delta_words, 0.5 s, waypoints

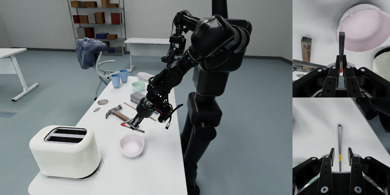R 160 513 1186, -29 92 -26, 67 -1 -75, 32. L -60 470 577, -44 87 20, -40 0 -91, 8. Camera 572, 0 48 88, 100 0 0

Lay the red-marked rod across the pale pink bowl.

R right 1 down 17 away 4 tipaway 1 open 1 L left 8 down 20 near 83 ccw 5 close 8
